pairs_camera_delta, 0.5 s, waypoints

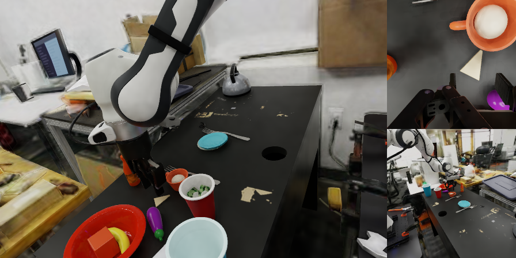R -104 152 629, 24 86 45, 70 17 -70, 54. Camera 445, -22 -86 -46

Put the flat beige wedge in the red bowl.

position x=+2 y=+30 z=+16 rotation rx=+0.4 ry=-0.5 rz=+0.4 grip=-1
